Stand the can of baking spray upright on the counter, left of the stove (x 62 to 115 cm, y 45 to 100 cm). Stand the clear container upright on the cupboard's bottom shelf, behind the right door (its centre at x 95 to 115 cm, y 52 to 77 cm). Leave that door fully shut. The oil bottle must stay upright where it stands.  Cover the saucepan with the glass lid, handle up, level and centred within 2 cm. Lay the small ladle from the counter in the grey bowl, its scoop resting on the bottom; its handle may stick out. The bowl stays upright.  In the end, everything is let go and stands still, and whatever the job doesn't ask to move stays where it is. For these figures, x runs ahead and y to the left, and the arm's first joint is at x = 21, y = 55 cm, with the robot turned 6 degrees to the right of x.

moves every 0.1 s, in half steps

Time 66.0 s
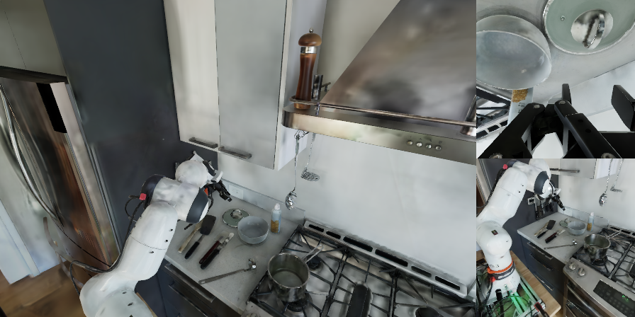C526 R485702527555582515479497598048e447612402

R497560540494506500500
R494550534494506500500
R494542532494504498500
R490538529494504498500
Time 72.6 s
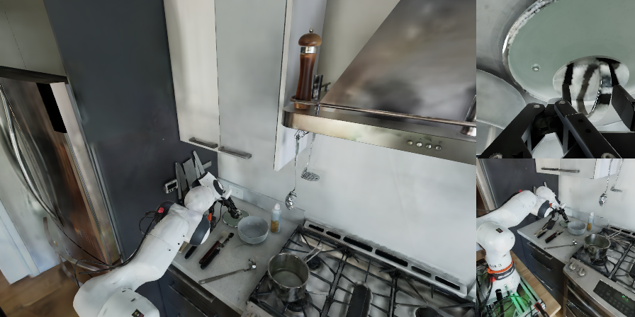C526 R496738538555583508485500599048e444651418

R504492498
R500498494
R497502492
R497502492
R497502492
R498502494
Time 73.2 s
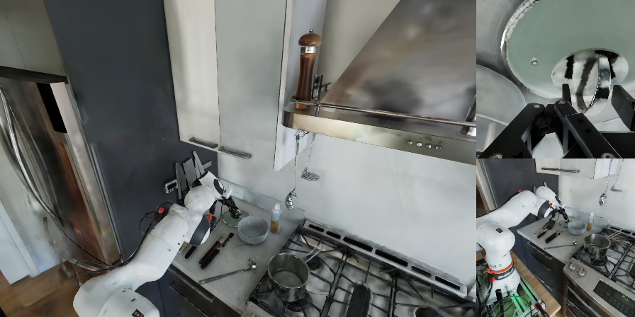C526 R497737538555583508486500599048e444651418

R496500494
R496500496
R496500496
R496500498
R496500498
R496500498
R496500498
hold
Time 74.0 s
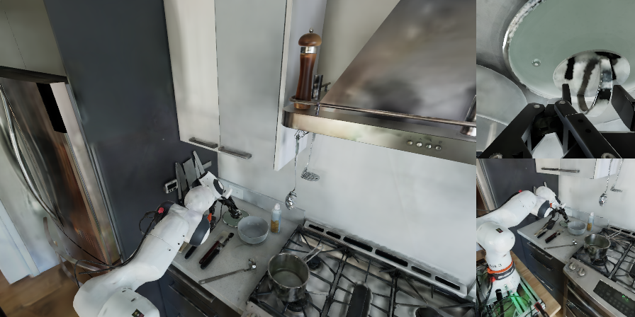C526 R497738537555583507486501599048e444651418

R498500498500500502460
R498498498500500502460
R500498498502500502460
R500498498502500500465
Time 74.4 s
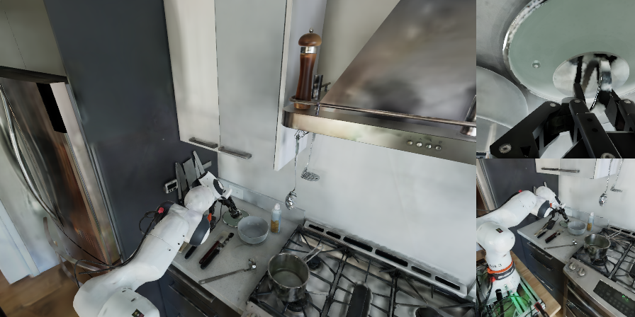C526 R496738537555583507486501599021e444651418

R500498498502500500475
R502498498502500500484
R502498500502500500487
R502498502502500500486
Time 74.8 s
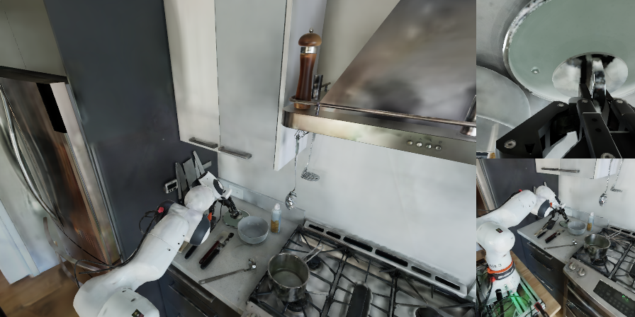C526 R496738537555583507486501599014e445650418

R502498504502500500487
R500498504
R500498506
R500498504
R500498504
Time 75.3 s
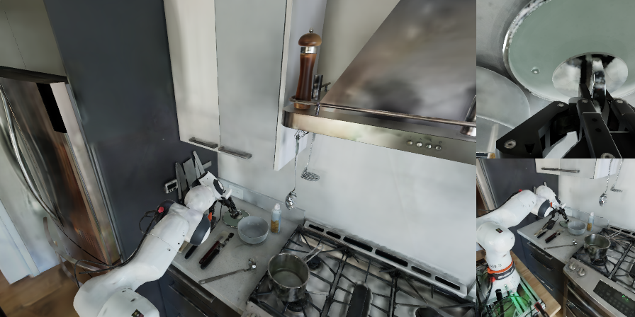C526 R496738537555584507486501599014e445650418

R493486511
R485476519
R470436526
R456398533500502500490
